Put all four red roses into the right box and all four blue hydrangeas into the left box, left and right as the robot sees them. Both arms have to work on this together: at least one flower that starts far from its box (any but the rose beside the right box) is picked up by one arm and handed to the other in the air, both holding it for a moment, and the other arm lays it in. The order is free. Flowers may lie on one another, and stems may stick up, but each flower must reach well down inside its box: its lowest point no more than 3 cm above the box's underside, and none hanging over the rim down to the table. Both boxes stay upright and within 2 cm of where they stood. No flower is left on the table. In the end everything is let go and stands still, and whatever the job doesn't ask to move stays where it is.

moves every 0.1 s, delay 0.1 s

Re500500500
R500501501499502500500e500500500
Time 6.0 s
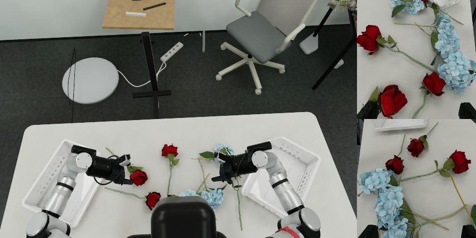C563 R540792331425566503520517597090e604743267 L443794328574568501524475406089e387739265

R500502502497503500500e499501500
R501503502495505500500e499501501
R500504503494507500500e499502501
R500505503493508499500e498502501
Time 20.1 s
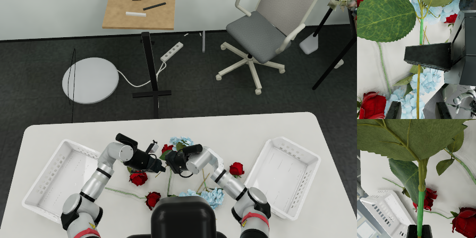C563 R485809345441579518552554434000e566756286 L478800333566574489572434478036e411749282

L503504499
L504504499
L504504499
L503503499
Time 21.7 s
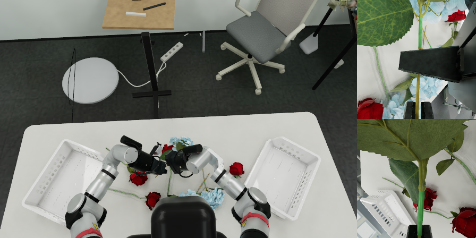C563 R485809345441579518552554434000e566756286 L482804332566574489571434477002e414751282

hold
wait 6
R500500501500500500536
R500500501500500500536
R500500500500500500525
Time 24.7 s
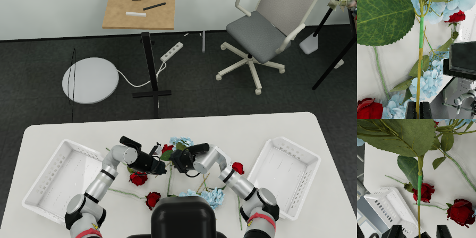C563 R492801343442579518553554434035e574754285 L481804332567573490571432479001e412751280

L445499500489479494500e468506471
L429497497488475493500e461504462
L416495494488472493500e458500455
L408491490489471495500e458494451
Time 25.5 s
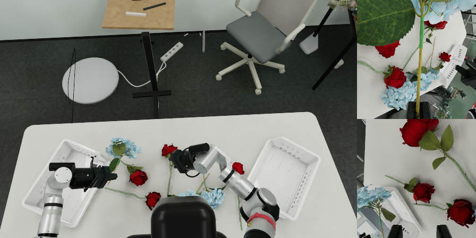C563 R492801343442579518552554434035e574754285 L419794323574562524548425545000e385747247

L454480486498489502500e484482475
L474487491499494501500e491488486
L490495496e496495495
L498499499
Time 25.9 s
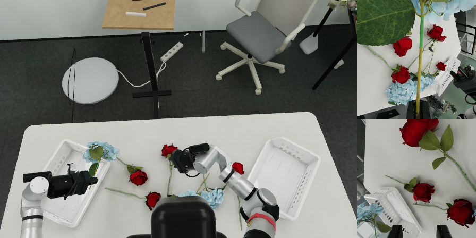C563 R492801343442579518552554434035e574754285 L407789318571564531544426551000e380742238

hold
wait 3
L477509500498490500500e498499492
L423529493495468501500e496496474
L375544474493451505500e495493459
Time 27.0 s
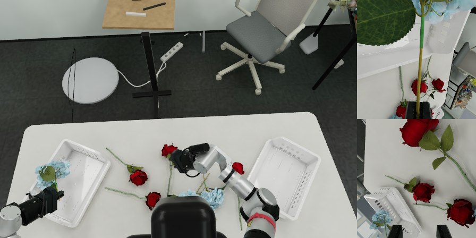C563 R492801343442579518553554434035e574754285 L365803308541570558512433573000e379739225

hold
hold
hold
L500506501
L500512500
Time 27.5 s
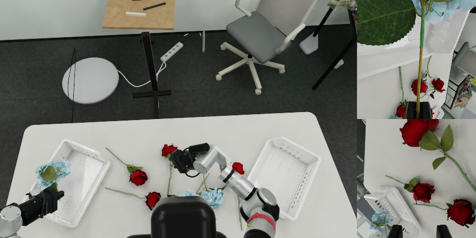C563 R492801343442579518553554434035e574754285 L365803308541570558512432573000e380740225

L501515500
L501513500
L501513500
L501514500
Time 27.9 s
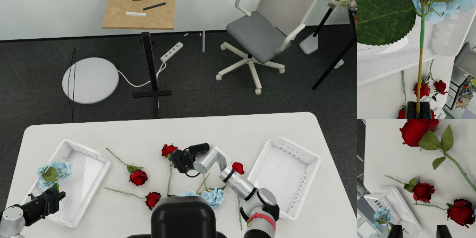C563 R492801343442579518553554434035e574754285 L365809308541570559512432572000e381743228

L501515500
L501514501
L502514500
L502514500
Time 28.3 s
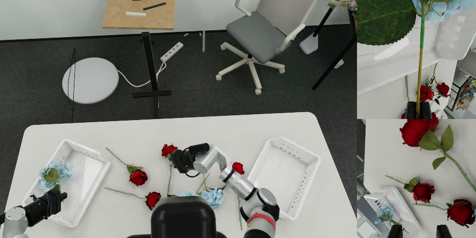C563 R492801343442579518553554434035e574754285 L365814308541570559512432572000e382745231

L502515500
L502513500
L502509500
L502507500
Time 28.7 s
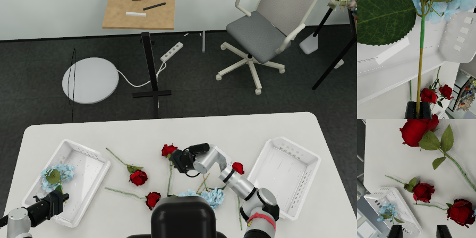C563 R492801343442579518553554434035e574754285 L365820308541570559512432573000e384748234

L501505500
L501503500
L501501500499500499536
L502501500499500499536
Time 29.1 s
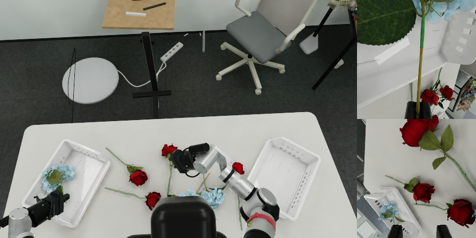C563 R492801343442579518553554434035e574754285 L365821308541570559512432573011e384748236

L501501499500500500525
L501500499500500500506
hold
hold
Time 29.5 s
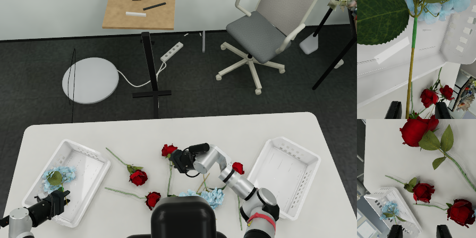C563 R492801343442579518553554434035e574754285 L365821308541570558512432573035e384748235

hold
L497496496
L495492493
L495493494
L497492495
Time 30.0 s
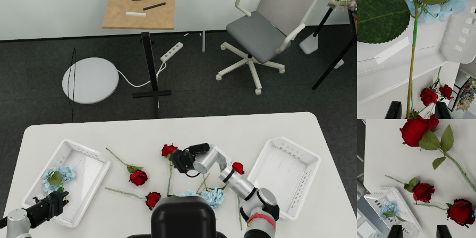C563 R492801343442579518553554434035e574754285 L364819306541570559511432573035e383747234

L497488495
L496486494
L497490495
L499490497
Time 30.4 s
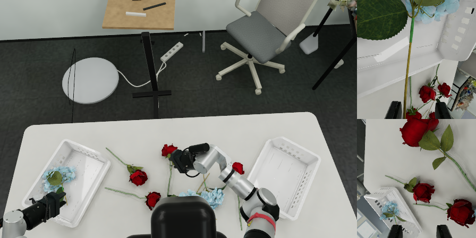C563 R492801343442579518553554434035e574754285 L363815305541570559511432573035e382745230

L500487499
L499485499
L499488499
L499488499
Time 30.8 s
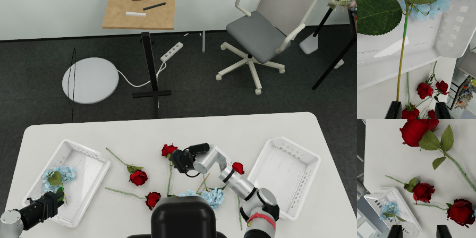C563 R492801343442579518553554434035e574754285 L363810304541570558511432573035e381743227

L500487500
L499485500
L499488500
L499488499
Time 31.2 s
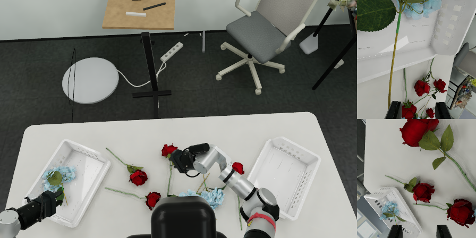C563 R492801343442579518553554434035e574754285 L363805304541570558511432573035e380740225

L500487499
L500490500
L500496500
hold
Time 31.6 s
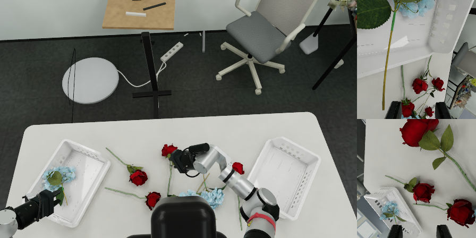C563 R492801343442579518553554434035e574754285 L363801304541570558511433573036e379738223

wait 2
R501501500e501500499
R503503499501498500500e501501498
R506507499501497499500e502502497
R511511500501496499500e502502497
R514514499501494498500e503502496
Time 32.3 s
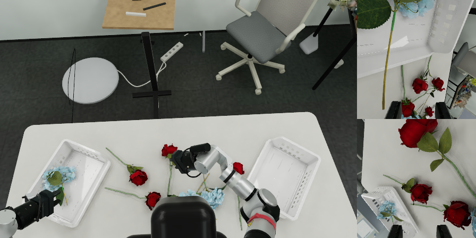C563 R494803342442579517556555437035e575754284 L363801304541570558511433573036e379738223

R517518498501494498500e504503495
R519520497502493498500e504504494
R522522497502492498500e505504493
R523522496502492499500e505504493
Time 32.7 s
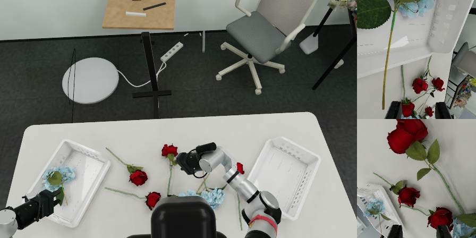C563 R501810342442580513564555446035e576755282 L363801304541570558511433573036e379738223

R525523494502491499500e506504492
R527525493503491499500e506504491
R528525492503491499500e506504491
R528525491503491500500e506504490
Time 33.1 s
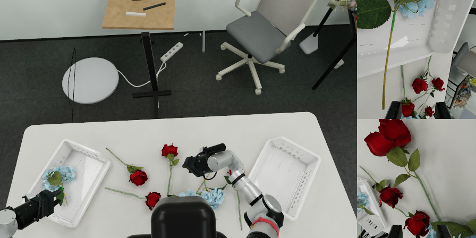C563 R511819339442581508572556459035e579757279 L363801304541570558511433573036e379738223

R528524490504491500500e506504490
R528523489504492500500e506504490
R527522489504492500500e506503490
R526521489505492501500e505503491
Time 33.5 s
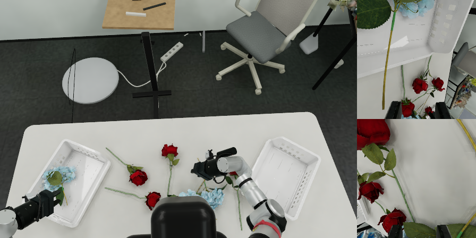C563 R522829336440580505577559474035e581758275 L363801304541570558511433573036e379738223

R525519489505493501500e506503491
R525517489504495500500e505502491
R522515490504495500500e505502492
R519514490504495500500e504502493
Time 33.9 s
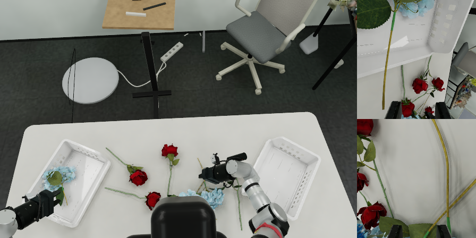C563 R533837331438579504578562489035e584759272 L363801304541570558511433573036e379738223

R517512491503497500500e503502494
R514509493503498500500e503501495
R510506495502498500500e502501497
R506504497e500500499
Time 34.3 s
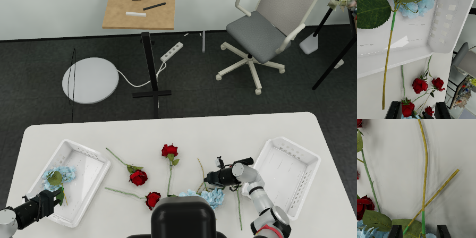C563 R539840328438578505578562496035e585760270 L363801304541570558511433573036e379738223

R502501499e500500500
hold
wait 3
R496505501
R492510501500501500500
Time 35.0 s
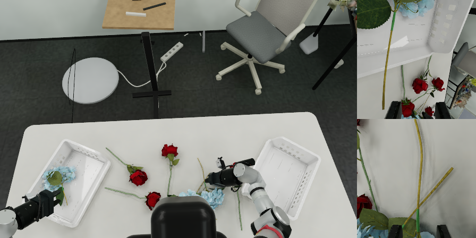C563 R540841328438579505578562496035e584760270 L363801304541570558511433573036e379738223

R489510501
R489510500500501500500
R489511501
R490511500
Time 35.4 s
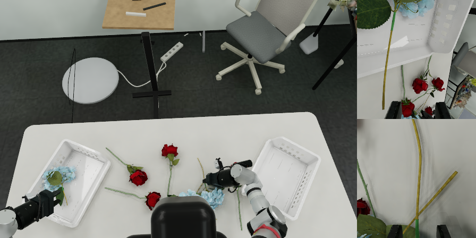C563 R536846328438578506578562494035e581762271 L363801304541570558511433573036e379738223

R492508501
R493505501
R495503501
R496503500
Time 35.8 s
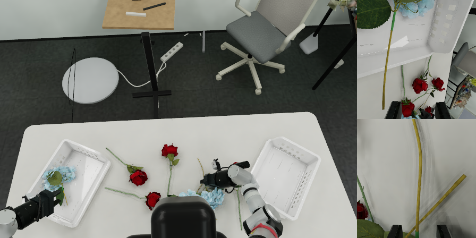C563 R534848328438578506578562494035e578763272 L363801304541570558511433573036e379738223

R498502500501500500465
R498501500501500500465
R499501500500500500480
hold
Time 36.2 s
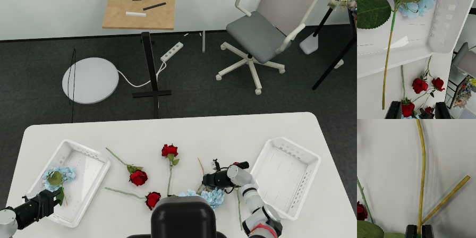C563 R533848329438578507578562494002e578763272 L363801304541570558511433573036e379738223

hold
hold
hold
R499494499
R499488499
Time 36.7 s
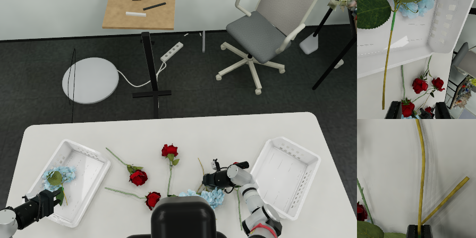C563 R533848329438578507578562494001e578763272 L363801304541570558511433573036e379738223

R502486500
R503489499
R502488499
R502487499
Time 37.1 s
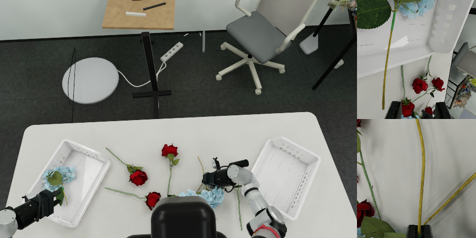C563 R532843329438578507578563494002e582762270 L363801304541570558511433573036e379738223

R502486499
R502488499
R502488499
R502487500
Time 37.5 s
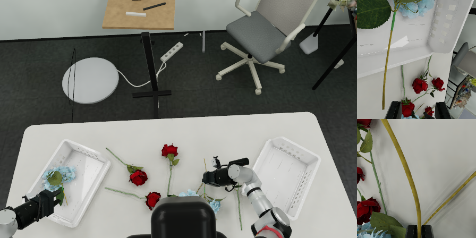C563 R532836329438578507578563494003e586760268 L363801304541570558511433573036e379738223

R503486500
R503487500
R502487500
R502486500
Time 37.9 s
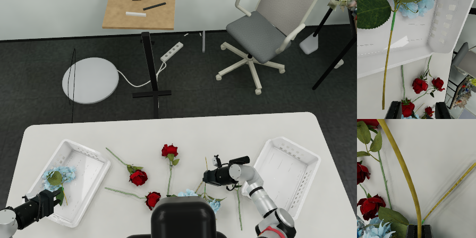C563 R533831328438578506578562494002e589758267 L363801304541570558511433573036e379738223

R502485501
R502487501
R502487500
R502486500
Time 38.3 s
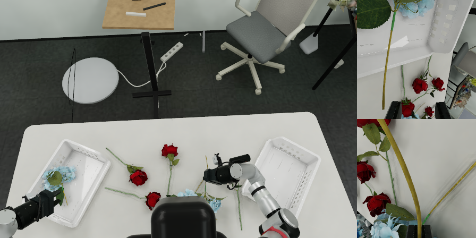C563 R533826329438578506578563494002e592757267 L363801304541570558511433573036e379738223

R502485500
R502487501
R502493500
R501498500
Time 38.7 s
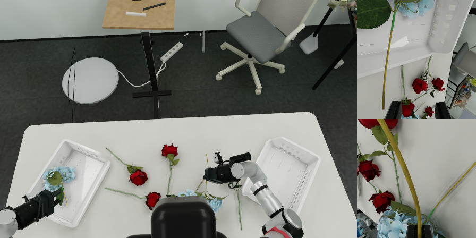C563 R533821329438578507578562494002e594755267 L363801304541570558511433573036e379738223

hold
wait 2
R501493500
R501488500
R501485501
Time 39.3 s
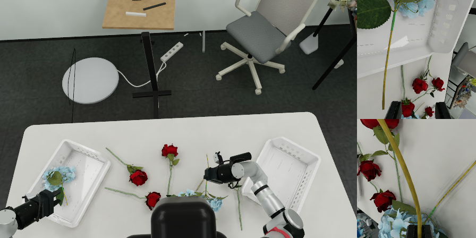C563 R533819328438578506578562494002e595754266 L363801304541570558511433573036e379738223

R500489500
R501488500
R501486500
R501485501
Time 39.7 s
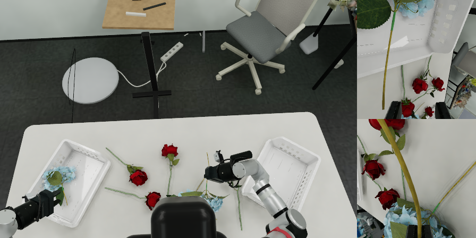C563 R533813328438578506578562494002e597752266 L363801304541570558511433573036e379738223

R500489501
R500494501
R500498500
hold
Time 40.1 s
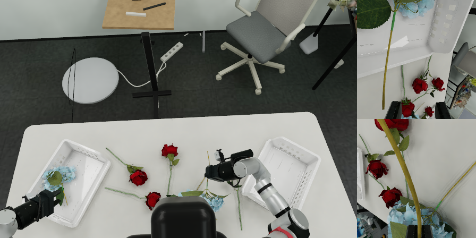C563 R533811329438578507578562494002e597751267 L363801304541570558511433573036e379738223

hold
R490500500496501502499e494503506
R463502497486502504499e476509521
R428502490474500505499e453514540
R405494483469496503500e434510552
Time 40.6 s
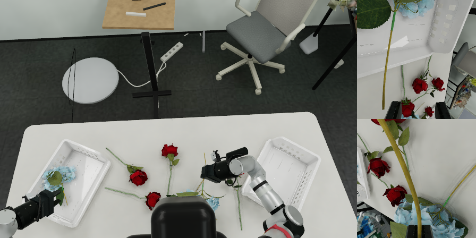C563 R524812326437577496577562482002e591753272 L363801304541570558511433573036e379738223

R403485477470493499500e427501551
R419481475475491495500e432493542
R448484481485493494500e453491526
R477491493495496497500e479495511
